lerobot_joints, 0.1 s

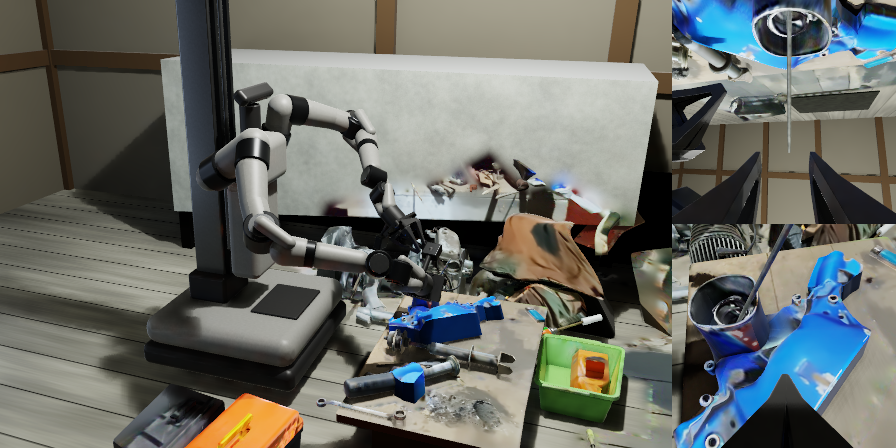R joints -33 40 -33 -83 22 8 -61, 593 -110 143, 16 81 -57, 98 -20 -1, 0. L joints -68 43 -80 -115 -86 -9 -46, 532 -7 220, 74 -24 -63, 30 95 0, 30. Torso joints 80. Base. Camera 856 -1619 882, -31 89 -34, 94 33 0
{"right_j1.pos": -33.2, "right_j2.pos": 40.2, "right_j3.pos": -32.6, "right_j4.pos": -82.5, "right_j5.pos": 21.5, "right_j6.pos": 8.4, "right_j7.pos": -61.3, "right_grip.pos": 0, "left_j1.pos": -67.6, "left_j2.pos": 43.0, "left_j3.pos": -80.4, "left_j4.pos": -115.0, "left_j5.pos": -85.9, "left_j6.pos": -8.9, "left_j7.pos": -46.1, "left_grip.pos": 34, "t1.pos": 80.0, "forward.pos": 0.0, "left.pos": 0.0, "turn_left.pos": 0.0}

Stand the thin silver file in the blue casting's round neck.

{"right_j1.pos": -33.2, "right_j2.pos": 40.2, "right_j3.pos": -32.8, "right_j4.pos": -82.5, "right_j5.pos": 21.6, "right_j6.pos": 8.5, "right_j7.pos": -61.1, "right_grip.pos": 0, "left_j1.pos": -67.6, "left_j2.pos": 43.1, "left_j3.pos": -80.4, "left_j4.pos": -115.0, "left_j5.pos": -85.9, "left_j6.pos": -8.9, "left_j7.pos": -46.5, "left_grip.pos": 35, "t1.pos": 80.0, "forward.pos": 0.0, "left.pos": 0.0, "turn_left.pos": 0.0}
